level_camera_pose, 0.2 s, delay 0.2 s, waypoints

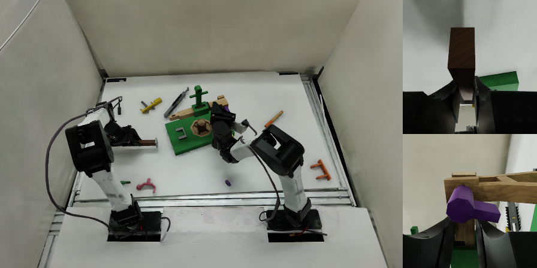R 40 793 633, 15 1 99, -4 100 -1, 24. L -314 907 522, 25 97 5, -3 -5 100, 16. Camera 964, -2 85 53, 100 3 0
R510698408515501599496600499024 L422727381525597505497495600016

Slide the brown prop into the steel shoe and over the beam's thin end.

R510698408515500599498600500000 L423715383495597523538481590000
